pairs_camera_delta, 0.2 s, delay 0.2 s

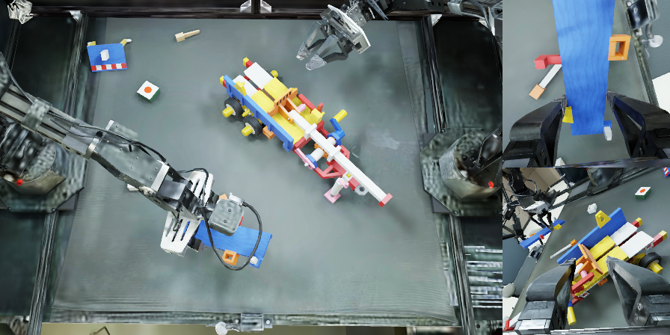R 111 -218 948, -81 58 12, -29 -57 77, 39. L -86 122 905, 31 50 81, -33 85 -40, 52. Camera 993, 0 -35 -93

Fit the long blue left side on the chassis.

R: position x=-3 y=+12 z=-21 rotation rx=+9.5 ry=-8.1 rz=-0.1 grip=+1 | L: position x=+38 y=-44 z=-21 rotation rx=-0.2 ry=+12.7 rz=-3.9 grip=-41
